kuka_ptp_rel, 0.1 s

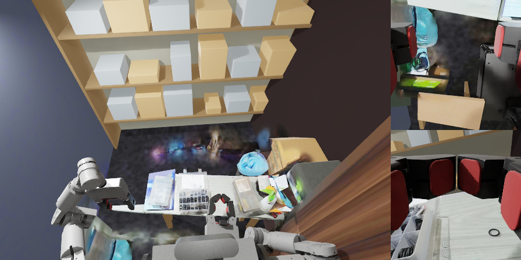R joints -70 112 106 62 -4 -137 -17, 423 -141 101, 99 -11 1, -11 -97 -21, 2. L joints -148 -62 126 -113 -73 133 -65, 376 428 144, -1 0 -100, -4 -100 0, 106. Camera -47 22 1266, 65 -3 -76, -7 -100 -2

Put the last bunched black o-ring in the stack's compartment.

R: PTP_REL {A1 -2.44, A2 0.50, A3 -1.68, A4 -4.07, A5 3.63, A6 1.42, A7 -0.81}
R: GRIP(2.2)
